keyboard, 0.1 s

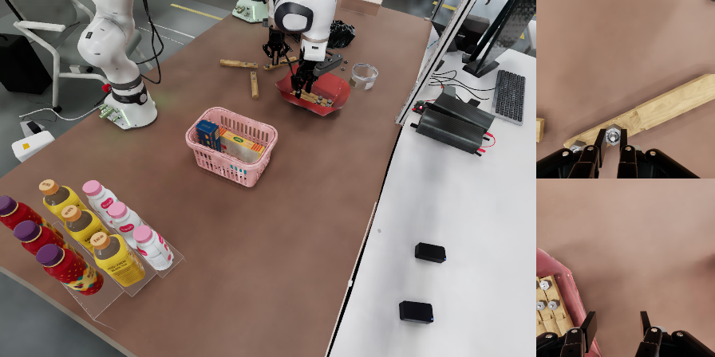R 174 673 906, -1 100 0, -74 -1 -67, 50. L 87 816 1335, 2 100 0, 99 -2 11, 19. Camera 852, 5 80 59, 100 -6 0

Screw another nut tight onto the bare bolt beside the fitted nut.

L> x18
